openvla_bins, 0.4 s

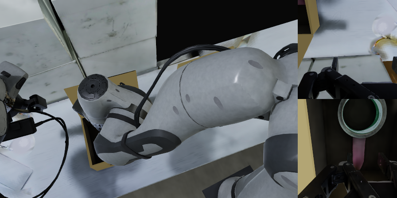R -127 116 882, -1 42 91, 30 87 -40, 46. L -357 46 755, -5 28 96, -96 26 -12, 87. Camera 951, 0 -43 -90

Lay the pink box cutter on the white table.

107 131 119 128 130 129 146 128 128 128 128 128 128 255
